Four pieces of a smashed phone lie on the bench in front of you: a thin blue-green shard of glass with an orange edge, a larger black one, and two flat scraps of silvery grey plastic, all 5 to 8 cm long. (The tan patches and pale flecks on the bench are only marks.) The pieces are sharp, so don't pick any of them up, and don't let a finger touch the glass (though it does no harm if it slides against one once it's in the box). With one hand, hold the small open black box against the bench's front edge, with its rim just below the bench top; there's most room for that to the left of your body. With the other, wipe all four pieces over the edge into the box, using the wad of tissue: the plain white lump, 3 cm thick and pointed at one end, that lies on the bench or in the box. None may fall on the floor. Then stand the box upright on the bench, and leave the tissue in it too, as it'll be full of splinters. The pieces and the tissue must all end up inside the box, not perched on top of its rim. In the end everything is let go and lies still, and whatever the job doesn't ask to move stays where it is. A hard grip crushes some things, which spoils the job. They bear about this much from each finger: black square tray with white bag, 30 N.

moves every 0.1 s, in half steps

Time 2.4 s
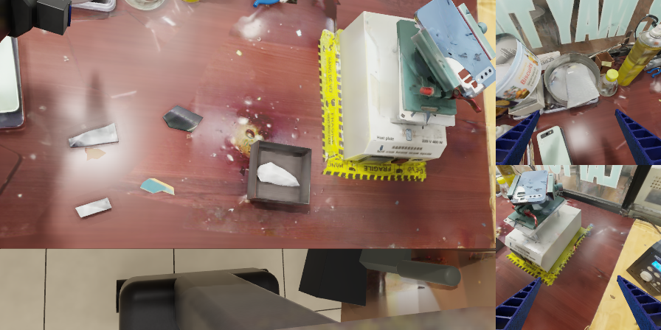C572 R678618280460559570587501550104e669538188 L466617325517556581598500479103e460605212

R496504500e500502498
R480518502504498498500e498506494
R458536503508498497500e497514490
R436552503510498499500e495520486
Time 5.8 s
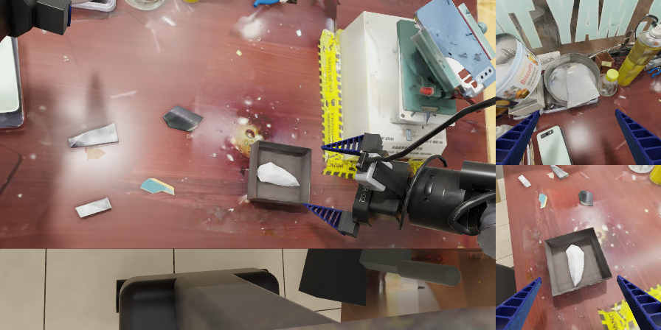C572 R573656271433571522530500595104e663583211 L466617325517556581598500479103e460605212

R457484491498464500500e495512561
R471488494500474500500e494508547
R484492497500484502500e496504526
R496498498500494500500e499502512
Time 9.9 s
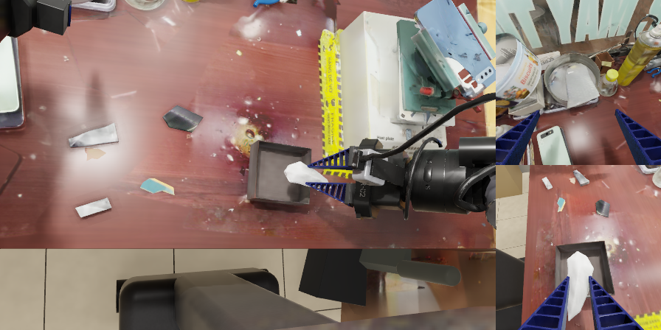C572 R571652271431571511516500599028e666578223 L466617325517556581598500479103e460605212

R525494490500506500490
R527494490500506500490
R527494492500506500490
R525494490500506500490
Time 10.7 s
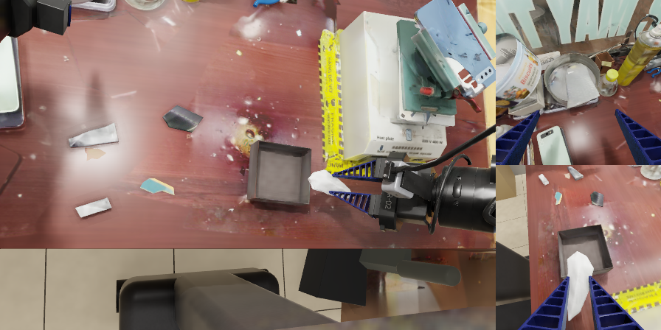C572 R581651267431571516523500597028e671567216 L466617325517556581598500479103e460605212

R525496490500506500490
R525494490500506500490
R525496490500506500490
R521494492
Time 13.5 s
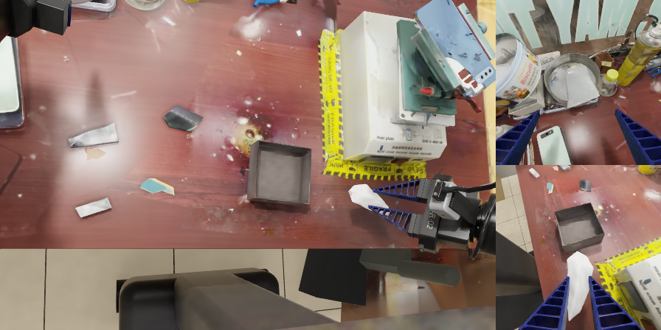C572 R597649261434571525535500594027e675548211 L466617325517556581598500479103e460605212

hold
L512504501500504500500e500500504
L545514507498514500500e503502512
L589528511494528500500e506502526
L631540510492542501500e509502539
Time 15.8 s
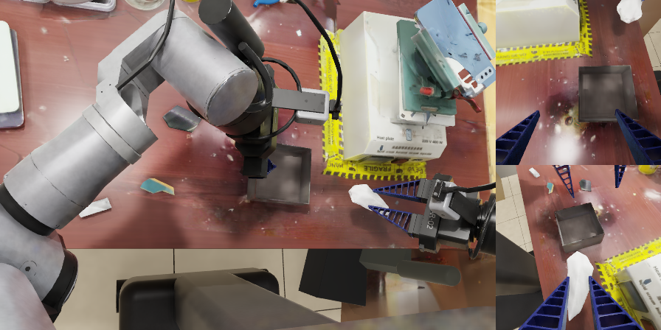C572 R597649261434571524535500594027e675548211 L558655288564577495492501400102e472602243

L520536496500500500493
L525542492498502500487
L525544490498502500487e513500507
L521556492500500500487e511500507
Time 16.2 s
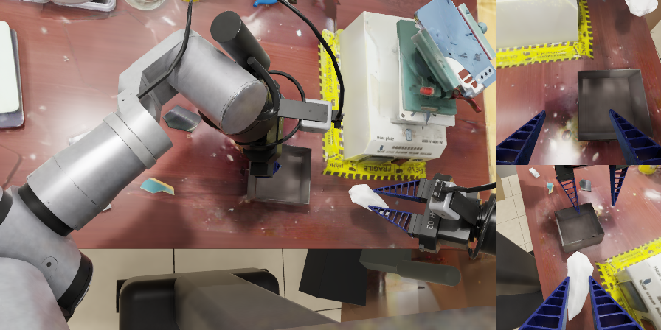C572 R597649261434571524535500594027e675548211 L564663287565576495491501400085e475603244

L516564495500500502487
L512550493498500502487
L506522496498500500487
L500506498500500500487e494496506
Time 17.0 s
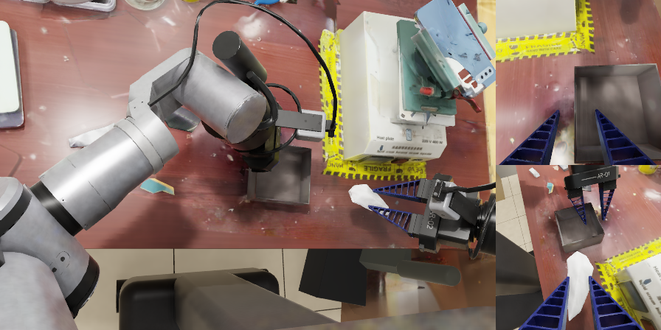C572 R597649261434571524535500594027e675548211 L565671286564577494491500400047e477603244

L500500500500500500487
L500500500500500500487
L500498500500500500487
L500498500500500500487
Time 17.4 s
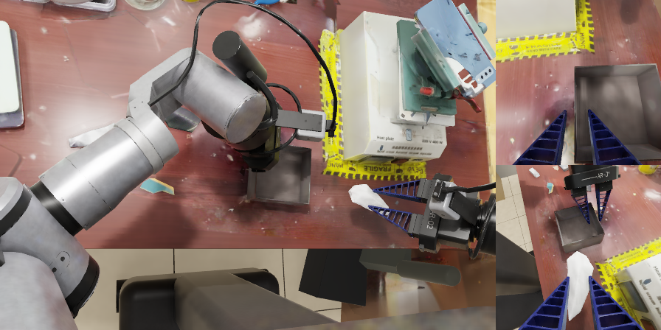C572 R597649261434571524535500594027e675548211 L566671286564577494491500400028e477603244

L500500502500500500487
L500500500500500500487
L500500500500500500488
L500500500500500500490
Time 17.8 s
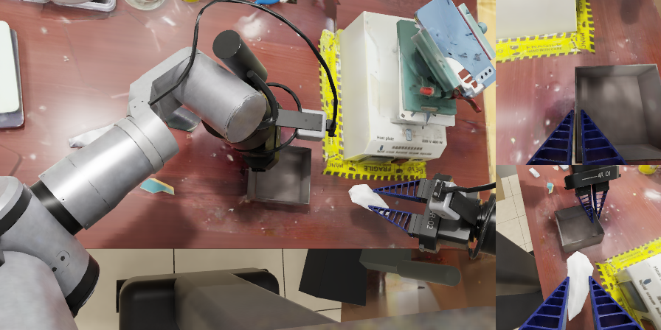C572 R597649261434571524535500594027e675548211 L566671286564577494491500400009e477603244

L500500500500500500492
L500500500500500500495
hold
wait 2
L500452500
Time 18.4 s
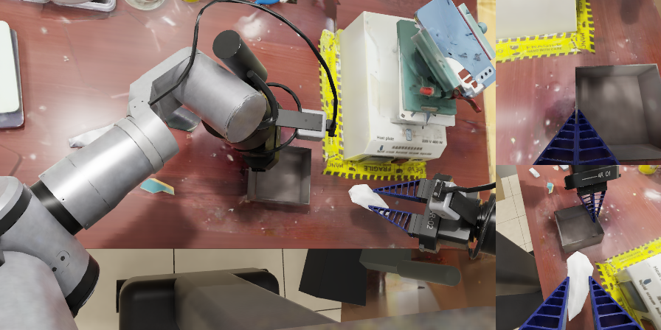C572 R597649261434571524535500594027e675548211 L565670286564577494491499400002e476603245

L500404500
L504428506
L504476504
hold
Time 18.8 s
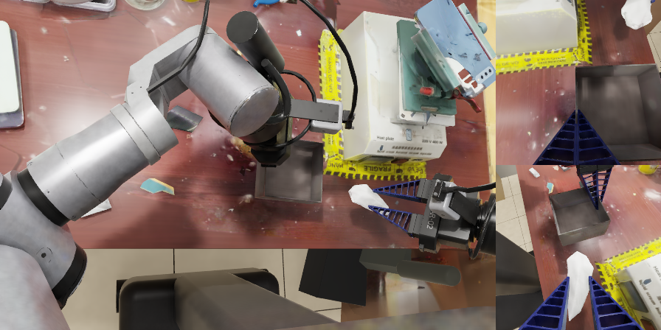C572 R597649261434571524535500594027e675548211 L566659286564577494491500400002e473601246

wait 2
L471502490500484500498
L442502482500470500498
L456502481500480500498
L461496483500480498498
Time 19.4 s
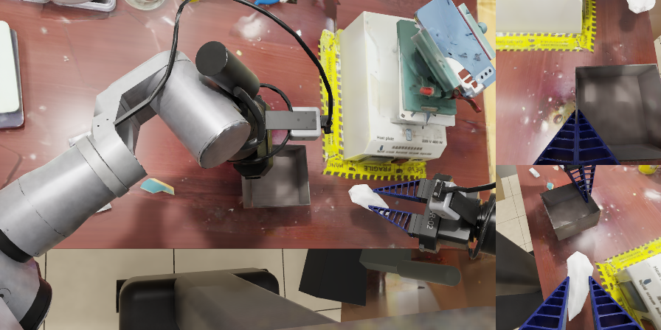C572 R597649261434571524535500594027e675548211 L557659283564577504506500400002e465602237

L444498482500470498498
L454502481500478500498
L460498481500478498498
L444498482500470498498
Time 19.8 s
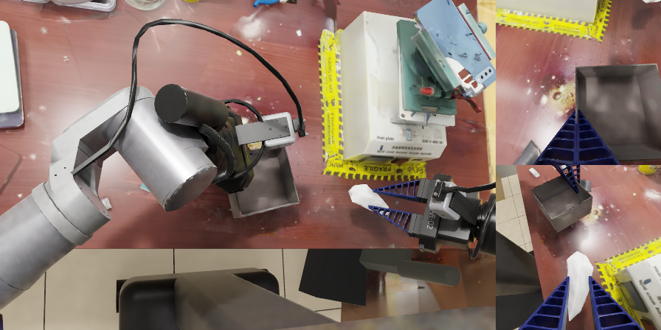C572 R597649261434571524535500594027e675548211 L546660280562577516526500403002e458602224

L454502481500478500498
L458498481500476500498
L446498478500468498498
L460502479500480500498
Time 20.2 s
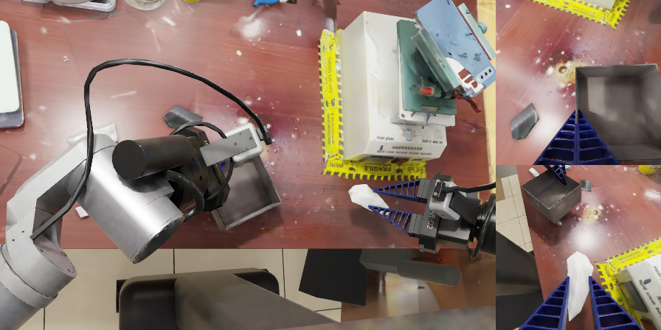C572 R597649261434571524535500594027e675548211 L536660276558577528543500410002e453600209

L464502479500478500498
L450500474502466498498
L443504458498462500498
L447502458498464500498
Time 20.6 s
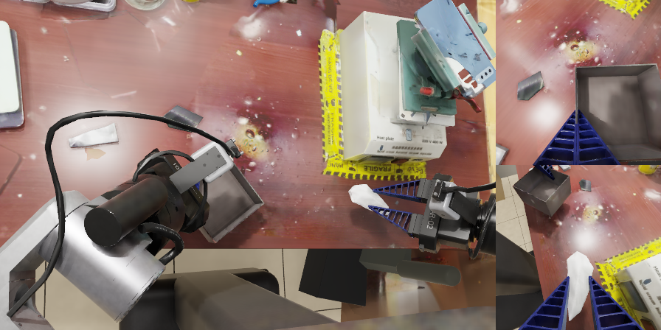C572 R597649261434571524535500594027e675548211 L525661270549577541563501422002e453596191

L454500455500466498498
L452504449500466498498
L467502462500476498498
L469502458498476500498
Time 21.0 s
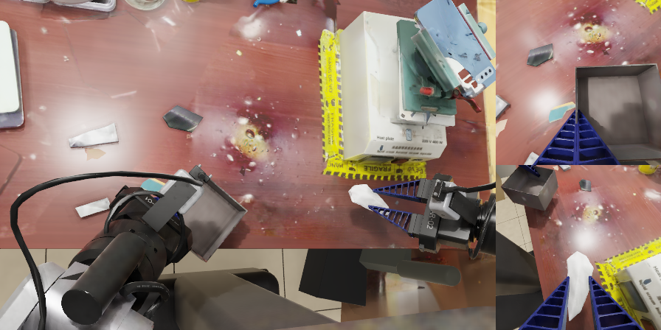C572 R597649261434571524535500594027e675548211 L516661262540577550578501437002e458589173

L464500451500470500498
L472504452498476498498
L476504450500476498498
L474504444502472500498
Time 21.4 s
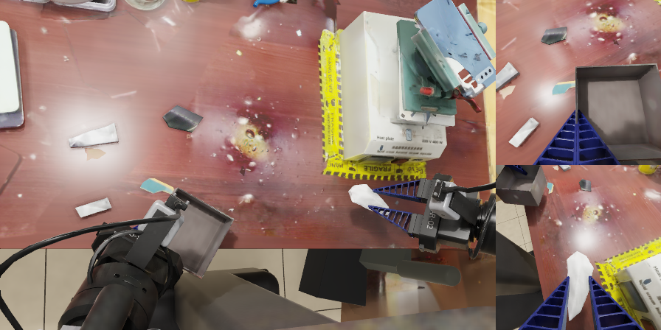C572 R597649261434571524535500594027e675548211 L511662254532576557587501450002e466581159

L478508444498476500499
L478508444496474500498
L477506438498470500499
L482508441498476500498
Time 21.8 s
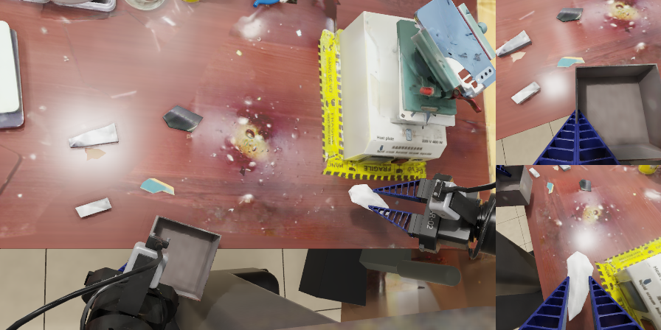C572 R597649261434571524535500594027e675548211 L506663240519576562595501470002e481567147

L481508439498476500498
L477506434500472500498
L479510439496476500498
L484512451496478500498
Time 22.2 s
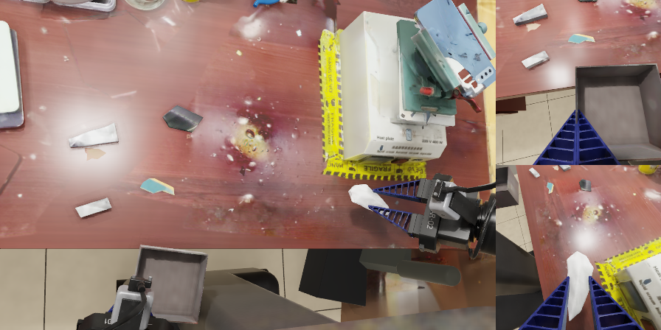C572 R597649261434571524535500594027e675548211 L503664229508576564599500487002e493558143

L485510459500478500498
L489514467498486500498
L493516483498494500498
L496534498
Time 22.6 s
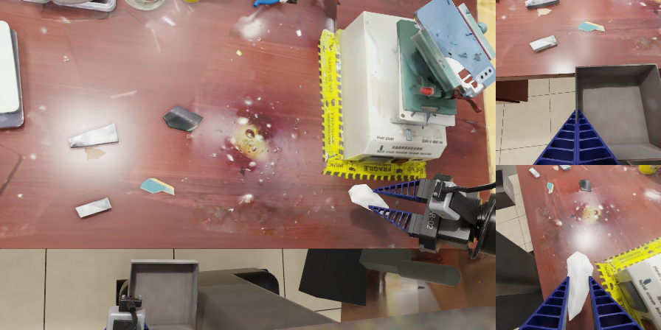C572 R597649261434571524535500594027e675548211 L501667224503577564600500495002e498556143

L498552504
L498534506
L498530504
L498534506
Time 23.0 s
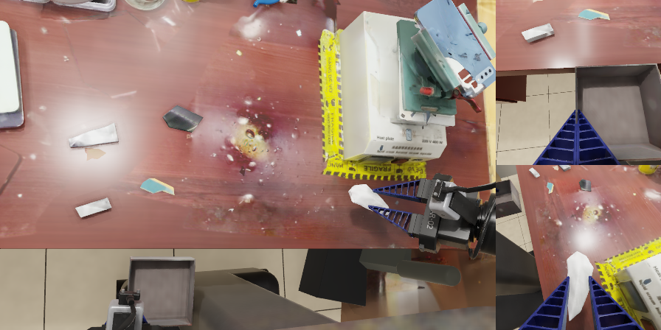C572 R597649261434571524535500594027e675548211 L501675224503577564600500495002e498563144

L498534506
L498528506
L498524504
L500518504
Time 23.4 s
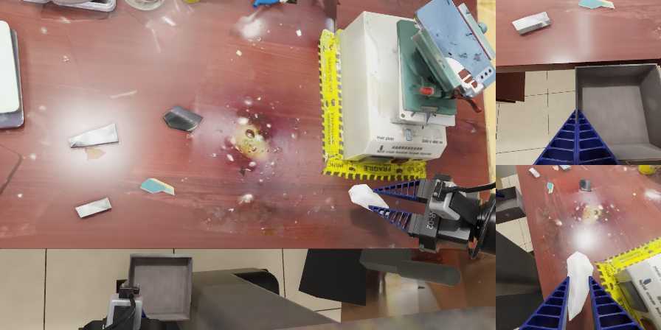C572 R597649261434571524535500594027e675548211 L501680225503577564600500495002e498568146

L500514504
L498514504
L498514504
L498512504
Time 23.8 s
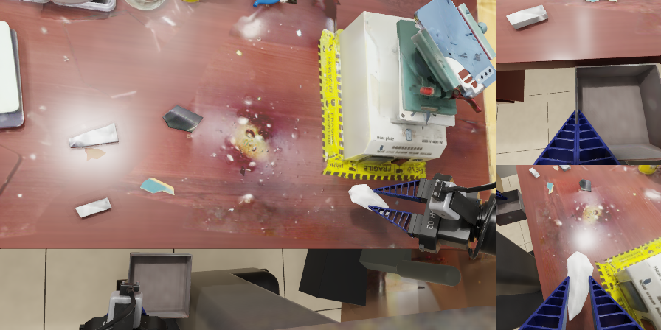C572 R597649261434571524535500594027e675548211 L501683226503577564600500495002e498571147

L498510504
L498506502
hold
hold
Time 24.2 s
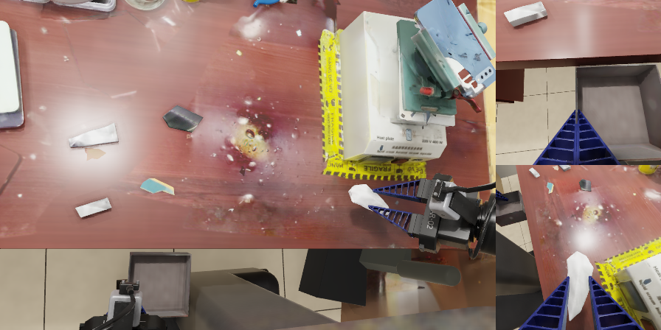C572 R597649261434571524535500594027e675548211 L501684226503577564600500495002e498572147

hold
L500500506
L501500510
L501500512
L499498514
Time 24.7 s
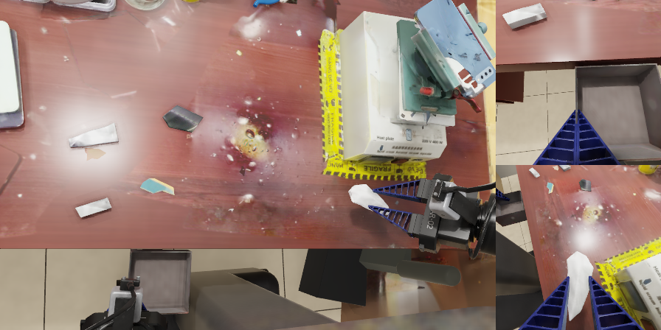C572 R597649261434571524535500594027e675548211 L501684227503577564600500495002e498573148

L499498514
L499498514
L499498512
L499498516
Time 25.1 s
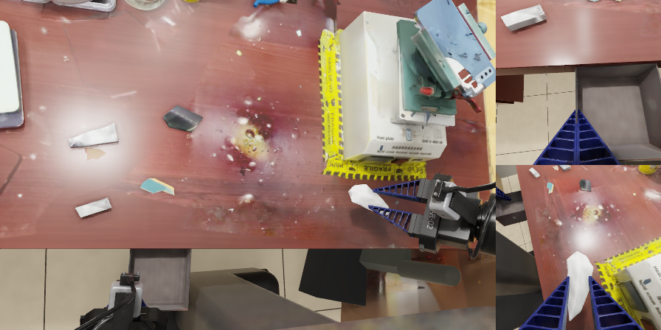C572 R597649261434571524535500594027e675548211 L501685228503578563600500495002e498573148

L501496518
L500500500500500500498
L500500500
hold
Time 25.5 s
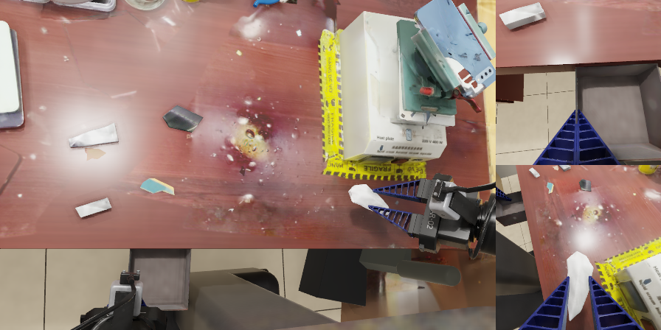C572 R597649261434571524535500594027e675548211 L501685228503578563600500495002e498574148

hold
hold
R498502500e500506496
R490506505500502504490e498520494
R479514512498504506490e496540494
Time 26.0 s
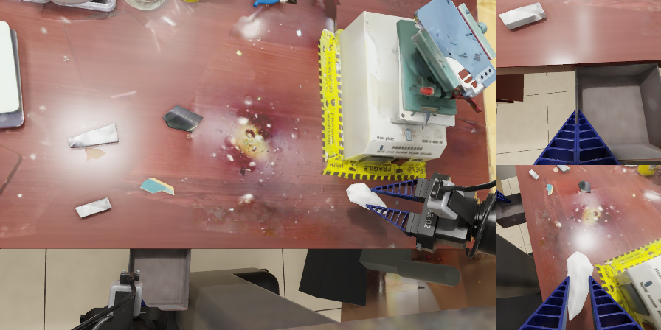C572 R597649262433570525535500594027e674549210 L501685228503578563600500495002e498574148

R463524513497504508490e492562499
R443530516497500510490e486580505
R423534518493498511490e477594516
R403536519493494511490e466604531
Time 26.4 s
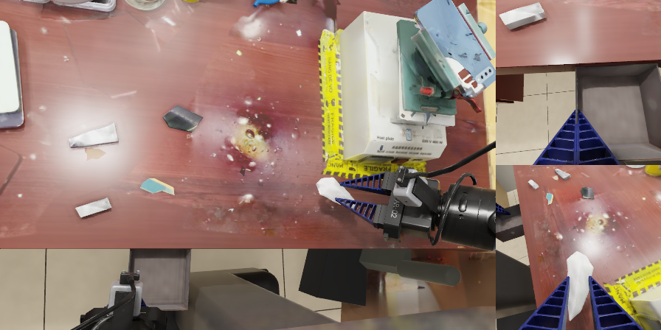C572 R583656265428566522536508593027e670568213 L501685228503578563600500495002e498574148

R383534517495490510490e455606547
R367532512495484508490e443604565
R356528507496478504490e430596580
R354520505500476500490e419582590
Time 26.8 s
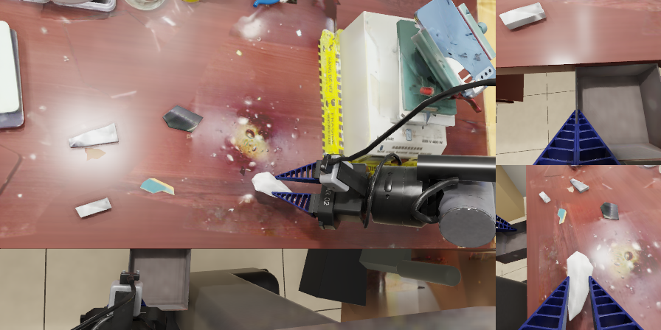C572 R559662267424563513526513596027e660587223 L501685228503578563600500495002e498574148

R357514499502474496490e411566593
R367510494505474492490e407550591
R383506493511476489490e410532585
R401504491513478489490e417518574
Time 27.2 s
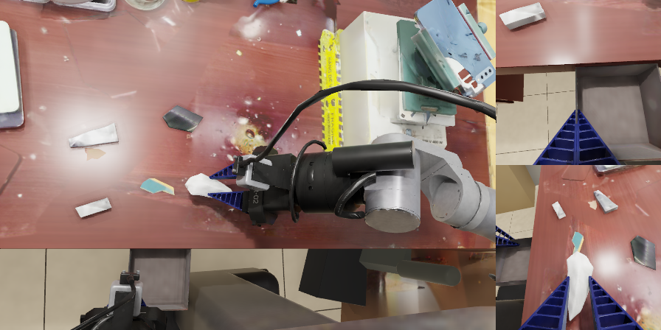C572 R529664266426568501508507599027e640598243 L501685228503578563600500495002e498574148

R423502494513482491490e428508560
R446500496511486491490e447502544
R470502498508492493490e468500526
R488500501e487500511
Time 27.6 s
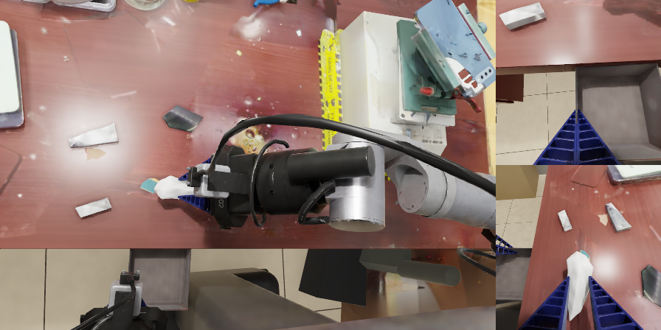C572 R519664265429571500500501600027e630599251 L501685228503578563600500495002e498574148

hold
hold
hold
hold
hold
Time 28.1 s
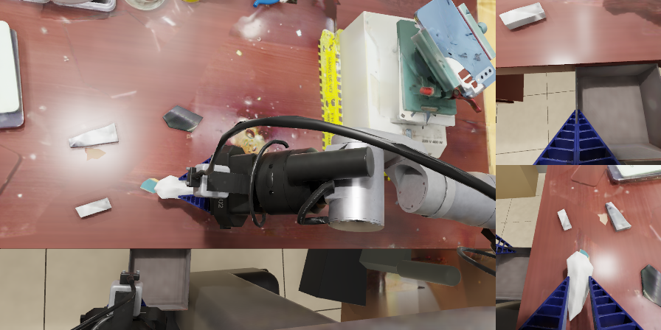C572 R519664265430571500500500600027e630599251 L501685228503578563600500495002e498574148

hold
R498502500
R496504502
R494506502
R494506502
R494504500
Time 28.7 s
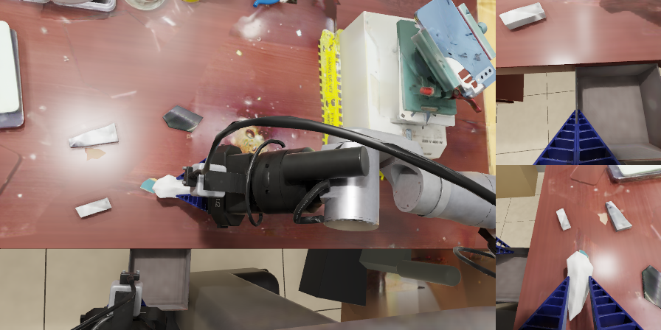C572 R518666266430571500500500600027e628599251 L501685228503578563600500495002e498574148

R494504502
R492504503
R494506502
R494506500
